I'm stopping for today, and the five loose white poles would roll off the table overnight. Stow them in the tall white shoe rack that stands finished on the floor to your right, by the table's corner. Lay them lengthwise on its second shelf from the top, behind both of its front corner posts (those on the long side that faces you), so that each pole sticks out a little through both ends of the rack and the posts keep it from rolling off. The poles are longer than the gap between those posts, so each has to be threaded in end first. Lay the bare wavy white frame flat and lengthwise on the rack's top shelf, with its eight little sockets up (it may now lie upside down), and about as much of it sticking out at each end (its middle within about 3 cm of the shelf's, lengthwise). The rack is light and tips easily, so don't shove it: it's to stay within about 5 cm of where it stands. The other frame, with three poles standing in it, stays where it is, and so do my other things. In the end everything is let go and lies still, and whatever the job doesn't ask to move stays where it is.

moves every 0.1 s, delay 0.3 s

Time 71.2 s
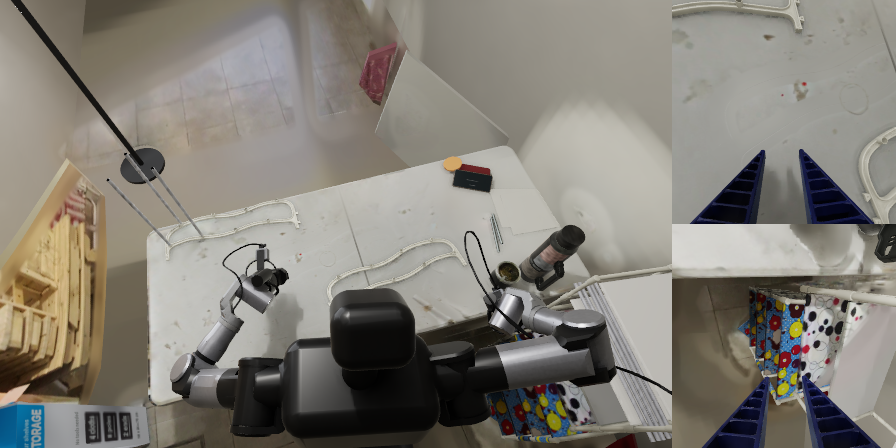C562 R644830331535593510590464524032e632711294 L442829379509580559598483507034e406772282

R438504539503525512500
R439509541502527509500e492546528
R442511542502529507500e486551531
R442516542502532506500
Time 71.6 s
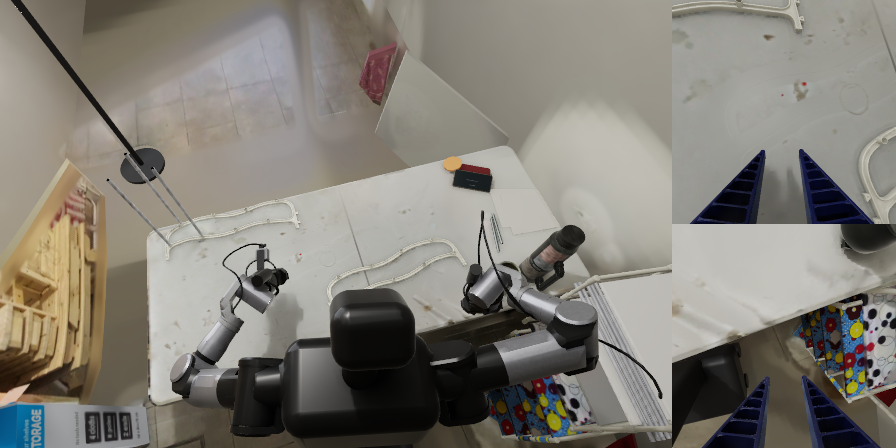C562 R616830343516599505599485494032e630719302 L442829379509580559598483507034e406772282

R446517544501534505500
R445517546501534504500
R447518545500534503500
R447518544500534504500
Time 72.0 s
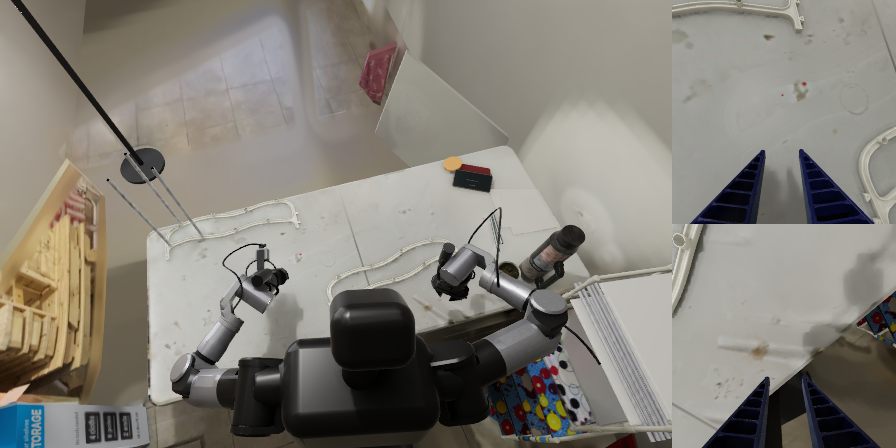C562 R590836359507600502587495450032e623737315 L442829379509580559598483507034e406772282

R449518544501534503500
R462513533500525502500
R475508522500516502500
R491504511500509501500e487508504
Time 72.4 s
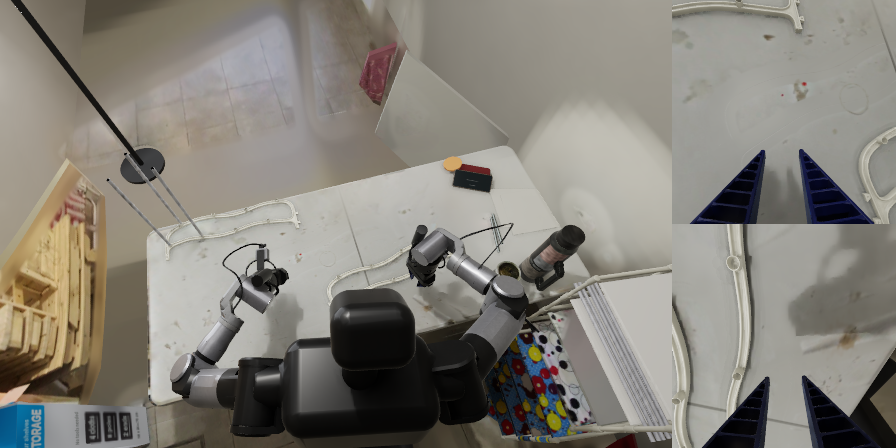C562 R567844376502600500552499414032e606751329 L442829379509580559598483507034e406772282

R497501504e495505500
hold
hold
hold
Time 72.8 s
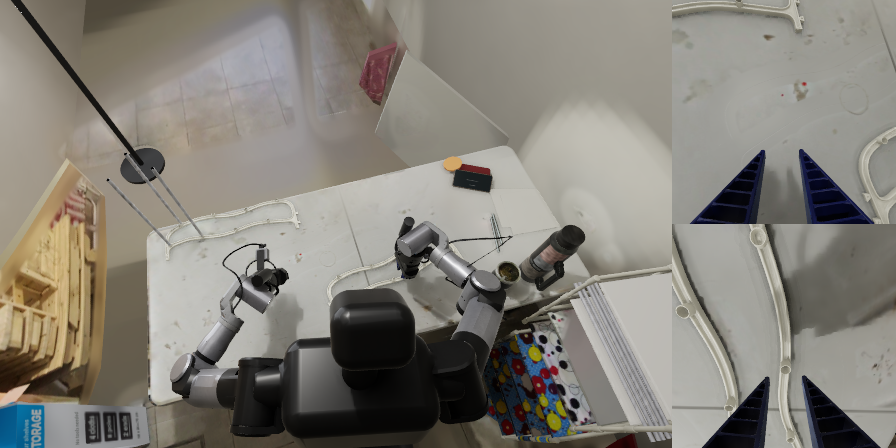C562 R557847384500600500533500406032e595755334 L442829379509580559598483507034e406772282

hold
R501510499
R502520500
R502528499
R502530499
R501524499
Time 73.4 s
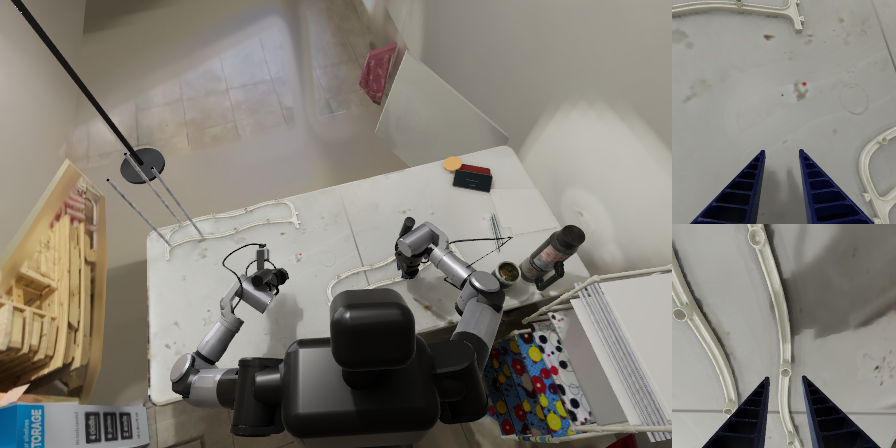C562 R557849384499600500533500406032e593757334 L442829379509580559598483507034e406772282

R502518499
R502511500
R501508499
R500504500501500499468
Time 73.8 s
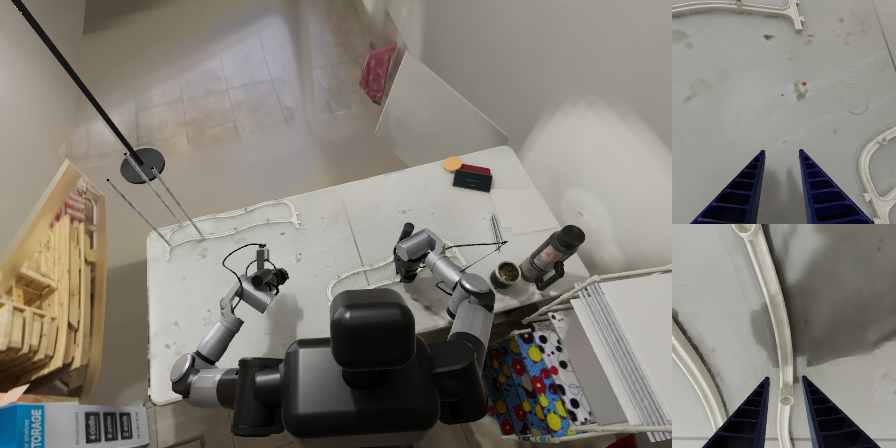C562 R557859384499600499533500406032e589761333 L442829379509580559598483507034e406772282

R500502500500500499468
R500500500500499500482
R501500500500500500487
R501500500500500500487
